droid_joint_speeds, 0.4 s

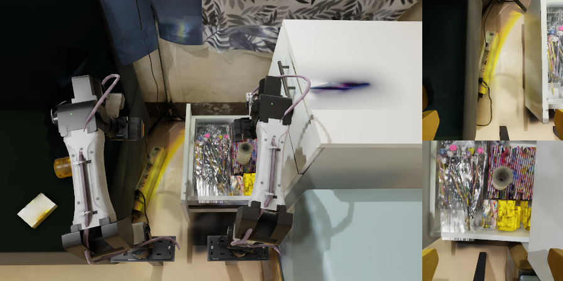R joints -9 81 97 -85 -3 -12, 284 -198 535, 37 0 -93, 6 -100 2, 88. L joints 13 76 97 -83 7 11, 276 208 565, 49 0 -87, 1 -100 1, 94. Camera -149 -45 1164, 55 -3 -84, -1 -100 2

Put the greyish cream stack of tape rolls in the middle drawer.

[0.20, 1.07, 0.35, -0.03, 0.26, -0.56, 0.06, 0.00, 0.00, 0.00, 0.00, 0.00, 0.00, 0.00]
